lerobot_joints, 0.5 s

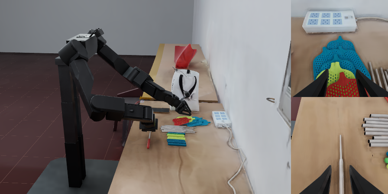R joints -39 38 50 -66 -17 69 12, 423 -192 40, -1 64 -77, 100 3 1, 31. L joints 49 0 -64 44 55 38 -19, 659 29 68, 81 -2 -59, -2 -100 0, 48. Camera 573 -1763 821, -10 93 -34, 99 11 0
{"right_j1.pos": -39.2, "right_j2.pos": 38.3, "right_j3.pos": 49.6, "right_j4.pos": -65.8, "right_j5.pos": -17.1, "right_j6.pos": 69.5, "right_j7.pos": 11.6, "right_grip.pos": 31, "left_j1.pos": 49.5, "left_j2.pos": 0.5, "left_j3.pos": -64.1, "left_j4.pos": 44.4, "left_j5.pos": 55.0, "left_j6.pos": 37.8, "left_j7.pos": -19.0, "left_grip.pos": 48}

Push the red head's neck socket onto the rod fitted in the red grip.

{"right_j1.pos": -39.6, "right_j2.pos": 39.9, "right_j3.pos": 50.3, "right_j4.pos": -63.0, "right_j5.pos": -10.4, "right_j6.pos": 70.2, "right_j7.pos": -2.0, "right_grip.pos": 33, "left_j1.pos": 49.5, "left_j2.pos": 0.5, "left_j3.pos": -64.1, "left_j4.pos": 44.4, "left_j5.pos": 55.1, "left_j6.pos": 37.8, "left_j7.pos": -19.0, "left_grip.pos": 48}
